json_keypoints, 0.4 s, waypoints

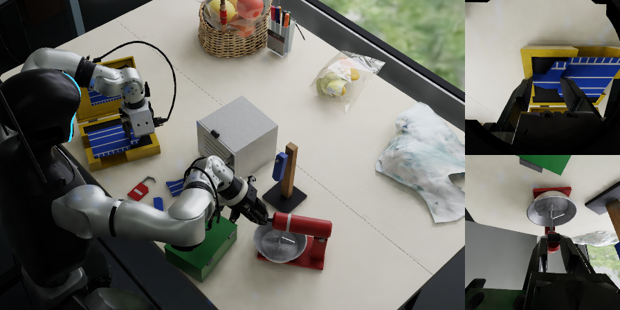R 331 -264 108, 41 -51 -76, 78 63 0, 18. L 292 154 54, 0 1 -100, -94 35 0, 44. Camera -203 -794 1200, 42 49 -76, 77 -64 0
{"right": {"points": [282.9, -203.3, 199.3, 316.7, -276.1, 108.1, 346.3, -252.3, 108.0]}, "left": {"points": [292.3, 152.8, 174.1, 261.9, 164.8, 54.2, 322.3, 142.4, 54.0]}}

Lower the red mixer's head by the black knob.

{"right": {"points": [283.0, -203.3, 199.2, 321.4, -272.6, 108.1, 342.2, -255.8, 108.0]}, "left": {"points": [292.3, 152.6, 174.2, 267.4, 162.6, 54.2, 316.9, 144.2, 54.1]}}
